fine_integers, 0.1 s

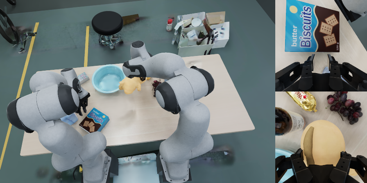R 528 -45 164, 0 0 -100, -83 -55 0, 66. L 303 353 99, -45 -6 -89, -76 55 34, 28. Camera -154 -32 1176, 49 0 -87, -4 -100 -2
52817,-4466,16393,27662,-14846,-27,6587,30319,35307,9890,12960,-23656,-2303,2836

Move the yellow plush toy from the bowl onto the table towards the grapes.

52478,-6551,13516,27271,-15552,-7,2703,30325,35304,9895,12958,-23655,-2299,2843
